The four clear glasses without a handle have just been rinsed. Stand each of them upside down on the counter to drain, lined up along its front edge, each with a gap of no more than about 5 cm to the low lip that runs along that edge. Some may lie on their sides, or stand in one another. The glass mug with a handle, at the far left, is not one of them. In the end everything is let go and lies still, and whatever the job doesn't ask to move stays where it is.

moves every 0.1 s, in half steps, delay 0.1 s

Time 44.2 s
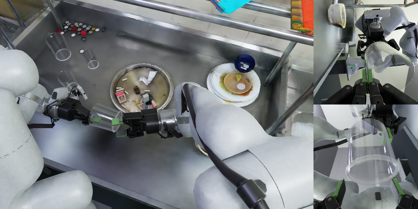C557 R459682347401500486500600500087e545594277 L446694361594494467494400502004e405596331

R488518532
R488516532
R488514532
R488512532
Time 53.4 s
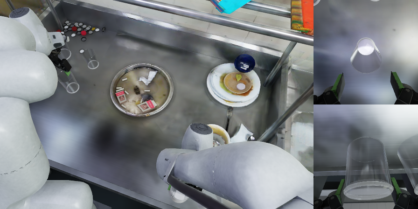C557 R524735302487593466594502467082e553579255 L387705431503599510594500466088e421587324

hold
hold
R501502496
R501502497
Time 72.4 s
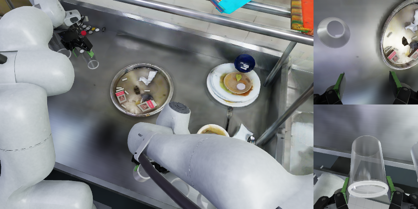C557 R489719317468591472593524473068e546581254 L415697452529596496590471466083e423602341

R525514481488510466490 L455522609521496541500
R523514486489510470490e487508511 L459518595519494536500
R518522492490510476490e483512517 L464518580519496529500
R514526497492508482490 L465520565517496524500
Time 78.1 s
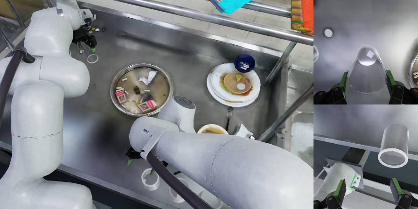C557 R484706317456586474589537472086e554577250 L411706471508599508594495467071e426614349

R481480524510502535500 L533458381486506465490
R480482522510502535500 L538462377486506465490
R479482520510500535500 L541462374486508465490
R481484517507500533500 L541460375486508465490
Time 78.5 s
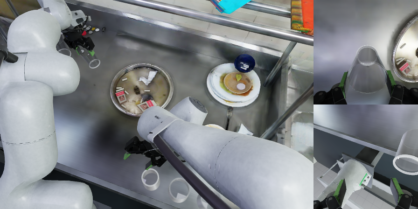C557 R480702321440577479580555476086e555577250 L414703458525597501592477468071e423606344

R481484519507498533500 L541460374487506464490
R480486522507500533500 L540458372487506462490
R479490524507500533500 L541460374487506464490
R478494527507500533500 L541458374487506464490
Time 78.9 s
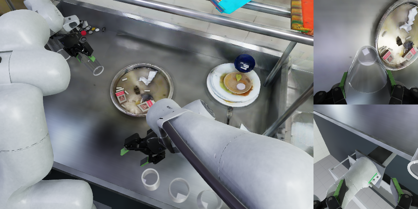C557 R476697323428566482569570480086e556577251 L419701445542591493586458470071e420600339

R476496529507498533500 L543458373487506464490
R478498533507500532500 L542460377487506464490
R475498538507500532500 L541460375489506463490
R473498543509500533500 L541460375489504463490
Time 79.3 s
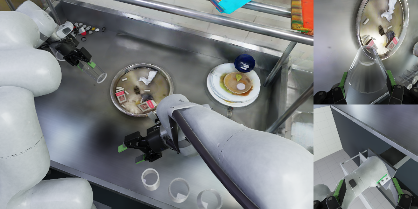C557 R472694325417553483555582484086e555578253 L424698431557581486577442473071e417596335

R473498543509500531500 L542458377489504463490
R471500544509500531500 L541458375489504463490
R471500544509500533500 L543456375489504463490
R471500544509500533500 L543458379489504463490
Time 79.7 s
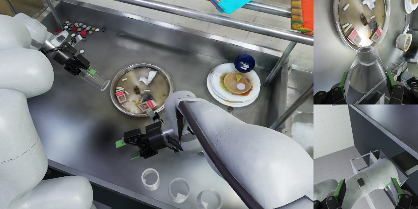C557 R468690328409538484540591488086e553580257 L428696417570569480565427477071e414593331

R472502546509500533500 L543458379489504463490
R472502546509500533500e470540566 L544458377489502462490
R471504544509500531500e472542565 L543458381489502463490
R470504542509500531500 L543456379489502463490
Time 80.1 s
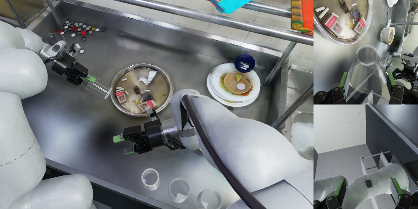C557 R464686331404522485524597494086e550583262 L432694403581553474550415482071e412591328

R470502542507500532500 L545456379491502463490
R472504541506500530500 L543454381491502463490
R475510538506500523500 L543454381489500463490
R478514535505502520500 L543454381489500463490
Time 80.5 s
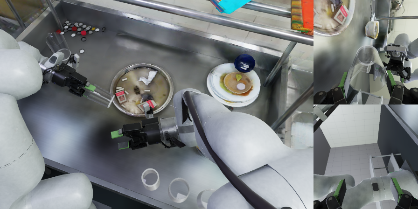C557 R461682335402508484508600498086e547587268 L437692390588536470534407488071e411590326

R481514530503502516500 L544454383489500463490
R488516525502502512500 L541456388490500465490
R491518522500502506500 L539456400491500469490
R495520521 L535458412495500472490
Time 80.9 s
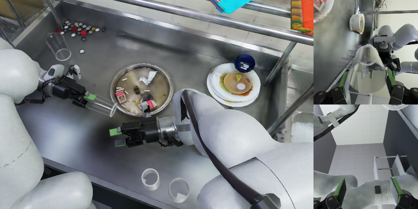C557 R459682336401501483501600500086e546590272 L441689376593519467518402494071e409590325

R496520518 L531460424496498476490
R496520518 L528462433497498480490
R495520517 L523464445497498486490
R496520514 L521464452498498488490
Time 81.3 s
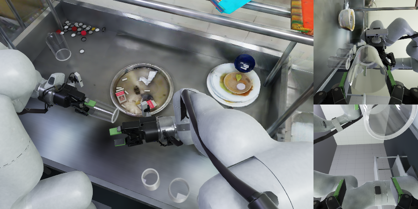C557 R459682337401500484500600500086e545591273 L443688369594509467508400498071e408590325

R497516510 L520464455500500487490
R498508507 L520464455500500487490
L520466453500500487490
R500496500 L520468453498498488490
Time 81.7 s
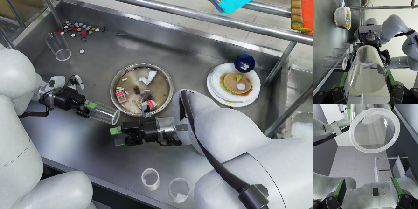C557 R458685339401499484499600500086e544593275 L444687366594505466505400499071e408590325

R501494497 L518468454498498488490
R501494497 L515470459499498490490
R501496497 L515470465501498491490
R501496497 L513470470502498493490
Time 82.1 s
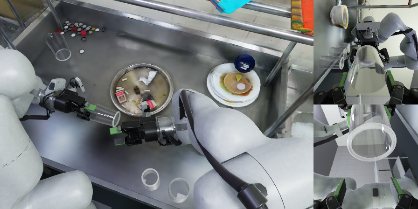C557 R458685339401499484499600500086e544593275 L445687363594502466502400500071e408590325

R501496497 L514470472502500493490
R501496497 L514470472500500494490
R501496497 L514470472
R501496497 L510474475
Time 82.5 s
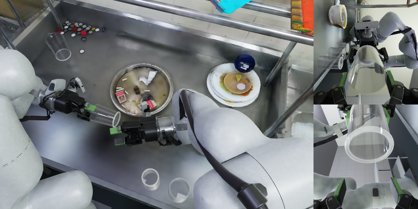C557 R458685339401499484499600500086e544593275 L446686363594500466500400501071e408589324

R501496497 L508480480
R501496497 L506486487
R503498497 L502494495
R502500495
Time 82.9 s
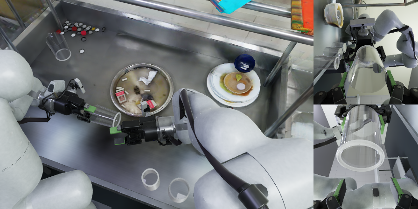C557 R458684339401499484499600500086e544593275 L447683360594499466499400500071e408588322

R502502495 L499506504
R502502495 L499508504
R502502495 L499508504
L499508504
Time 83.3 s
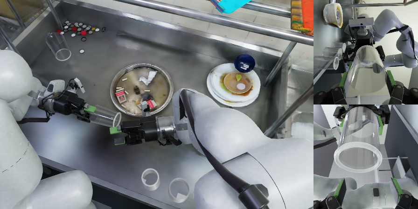C557 R458684339401499484499600500086e544593275 L447682359594499467499400500071e409587321

L499508504
L499508504
L499508504
L499508504
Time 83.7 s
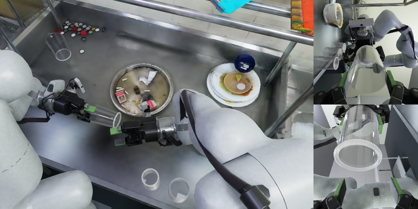C557 R458684339401499484499600500086e544592275 L447682359594499467499400500071e409587321

L499506504
L499504503
L499502503
L497502503
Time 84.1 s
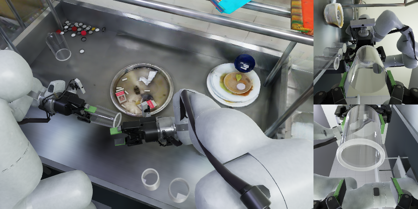C557 R458684339401499484499600500086e544592274 L447683359594499467499400500071e409587321

L497500503
hold
hold
hold
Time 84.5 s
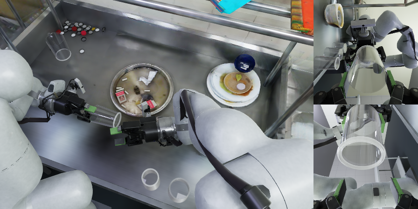C557 R458684339401499485499600500086e544592274 L447683360594499467499400500071e408587322

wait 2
R499498515
R500496532
R498494549
R496494563
R496500556
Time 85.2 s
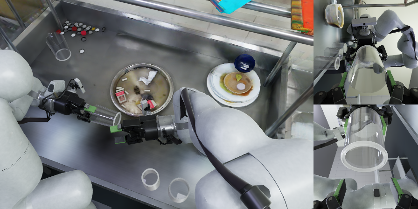C557 R458683341401500485499600500086e545592275 L447683360594499467499400500071e408588322

R496510554
R494518549
R494522549
R494520544
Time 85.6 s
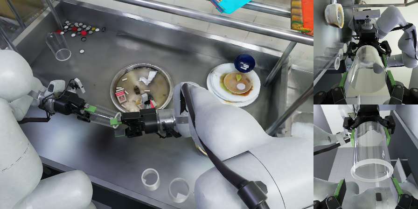C557 R458681347401500486500600500086e544594276 L447683360594499467499400500071e408588322

R493518541
R494516538
R496516537
R496514537
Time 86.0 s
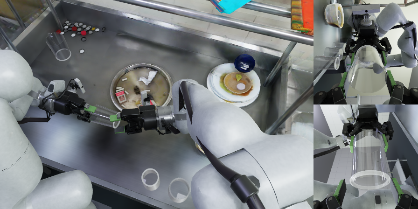C557 R457681350401500486500600501086e544595278 L447683360594499467499400500071e408588322

R497514533
R497514527
R497516522
R498514518
